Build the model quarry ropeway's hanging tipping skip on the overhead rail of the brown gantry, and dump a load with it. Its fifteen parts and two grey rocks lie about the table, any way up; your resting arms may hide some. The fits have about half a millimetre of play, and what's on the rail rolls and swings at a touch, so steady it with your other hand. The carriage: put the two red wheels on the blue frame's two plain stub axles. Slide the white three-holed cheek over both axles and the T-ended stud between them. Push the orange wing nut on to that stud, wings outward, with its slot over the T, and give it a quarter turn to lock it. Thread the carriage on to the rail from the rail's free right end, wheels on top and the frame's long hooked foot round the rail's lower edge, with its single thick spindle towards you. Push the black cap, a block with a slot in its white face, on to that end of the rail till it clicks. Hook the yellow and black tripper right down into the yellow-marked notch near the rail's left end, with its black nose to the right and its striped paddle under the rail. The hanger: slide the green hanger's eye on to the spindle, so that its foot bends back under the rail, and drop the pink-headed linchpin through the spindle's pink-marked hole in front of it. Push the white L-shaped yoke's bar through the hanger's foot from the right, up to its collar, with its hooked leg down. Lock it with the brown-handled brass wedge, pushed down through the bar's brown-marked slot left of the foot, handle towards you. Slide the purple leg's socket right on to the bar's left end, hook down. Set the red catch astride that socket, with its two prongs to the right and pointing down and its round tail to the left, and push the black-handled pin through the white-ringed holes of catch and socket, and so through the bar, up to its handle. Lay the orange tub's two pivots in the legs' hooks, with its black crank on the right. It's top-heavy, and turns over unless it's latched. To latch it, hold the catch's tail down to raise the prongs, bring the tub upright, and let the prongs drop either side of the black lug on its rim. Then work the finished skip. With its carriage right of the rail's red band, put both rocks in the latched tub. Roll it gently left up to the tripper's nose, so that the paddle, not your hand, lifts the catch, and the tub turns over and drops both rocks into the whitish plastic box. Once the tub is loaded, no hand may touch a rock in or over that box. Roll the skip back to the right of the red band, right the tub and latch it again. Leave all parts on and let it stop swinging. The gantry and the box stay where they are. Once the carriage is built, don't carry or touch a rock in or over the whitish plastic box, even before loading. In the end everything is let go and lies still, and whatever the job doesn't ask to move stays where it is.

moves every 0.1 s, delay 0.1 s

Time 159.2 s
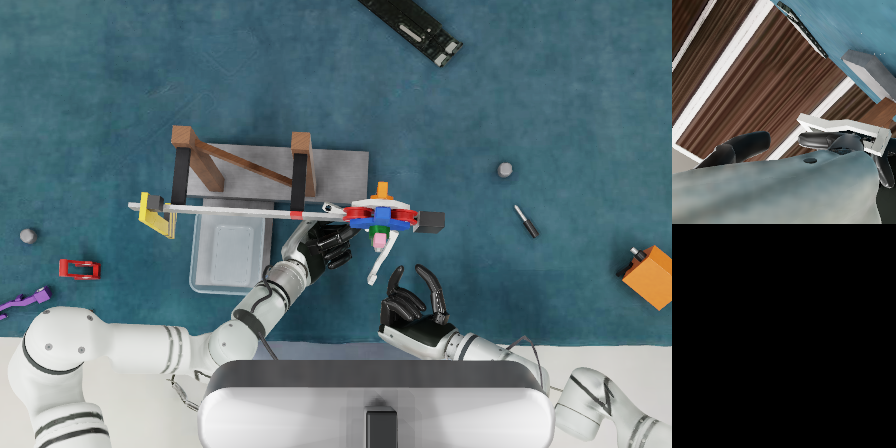C579 R532750286495494600428569501025e618688215 L514750305582467547502584555009e428682257

R505504503522492473500
R504505504523493472500
R502506505523494473500
R502507506522495474500
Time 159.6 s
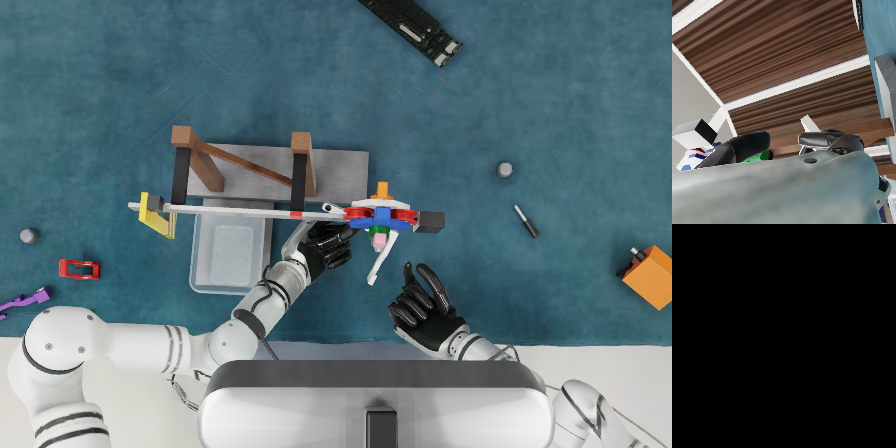C579 R534752287474467591460589521025e614697204 L514750305582467547502584555009e428682257

R501508506519496475500
R501510507517496477500e480521485
R499510506515496481500e483516491
R499511505512496483500
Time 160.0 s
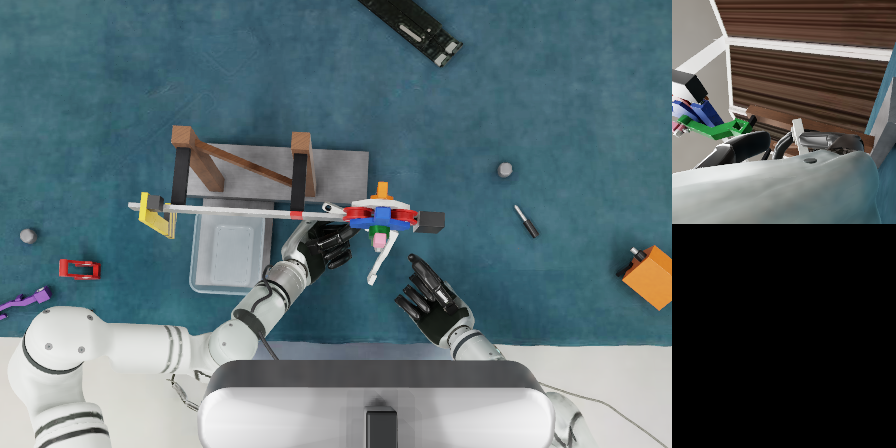C579 R534755290454456577489589545025e606707195 L514750305582467547502584555009e428682257

R497510503508496487500
R498508503506497491500
R500504502504499495500
hold
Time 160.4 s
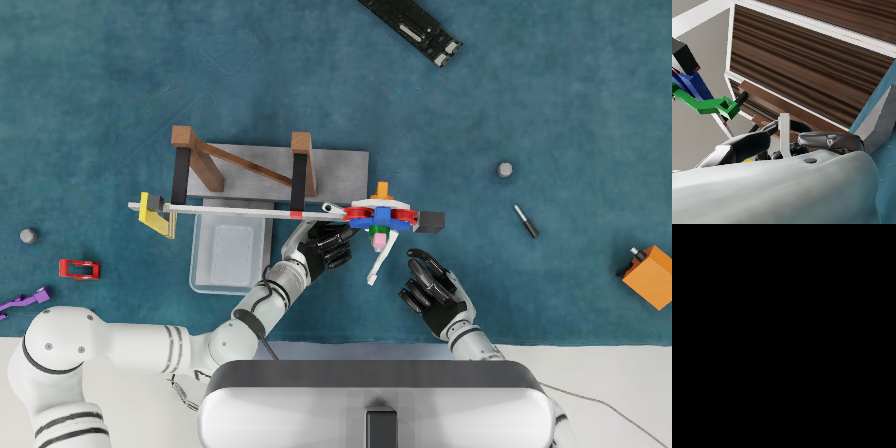C579 R534758291443456569501584555025e602710194 L514750305582467547502584555009e428682257

hold
hold
hold
R494496506
R489493512
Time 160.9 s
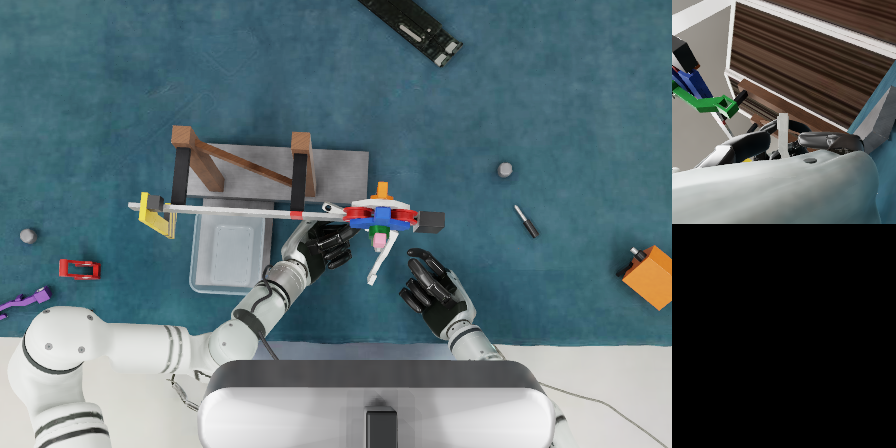C579 R534759292443456569503583555025e601711194 L514750305582467547502584555009e428682257

R491493509500499501500
R492494507e503498515
R493494508
R491493507
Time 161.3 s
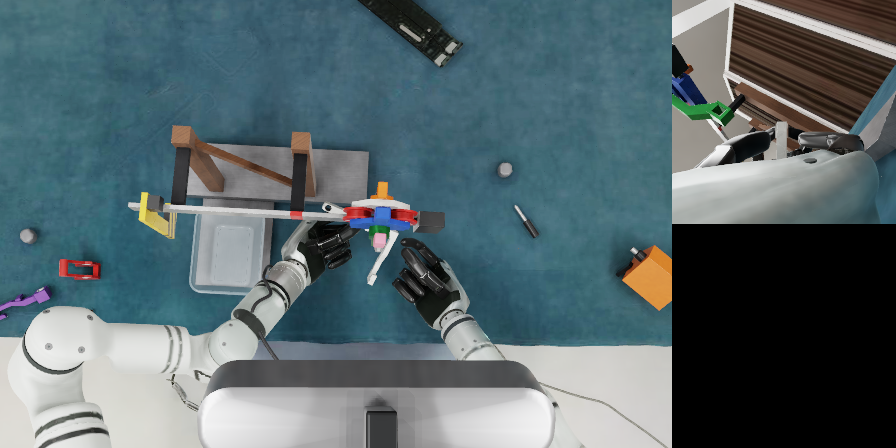C579 R531756296443456569502584555025e602711199 L514750305582467547502584555009e428682257

R494496505
R496497505
R495497505
R495496505499499500500
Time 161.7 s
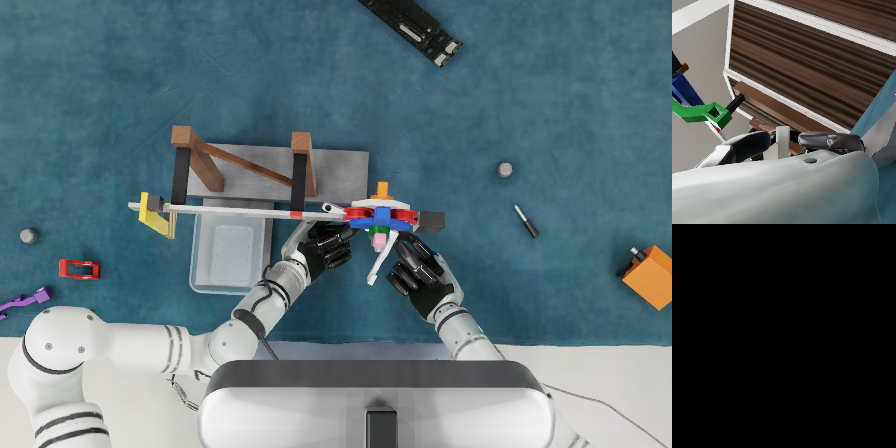C579 R528755298442456569502583555025e601711204 L514750305582467547502584555009e428682257

R495496505e502497512
R496496505
R498498503
R499498501500500500472
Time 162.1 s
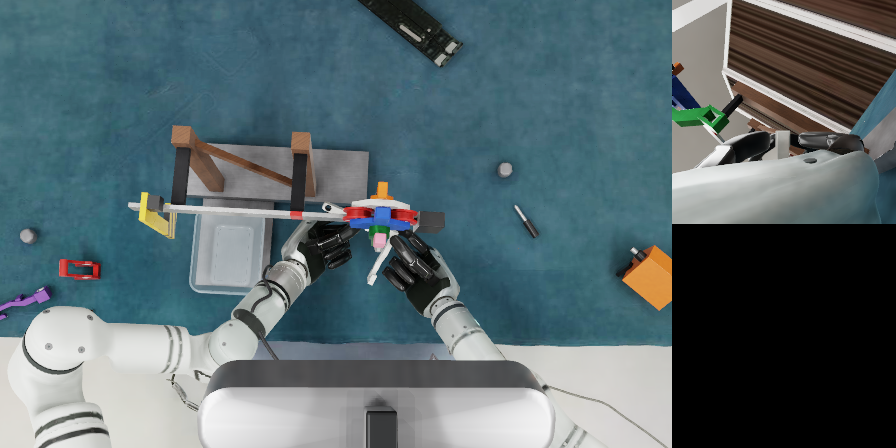C579 R526753300441456568501584555025e602711207 L514750305582467547502584555009e428682257

R499499500500500500472
R500499500500500500495
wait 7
L500501500500500500523
L500501500500500500523
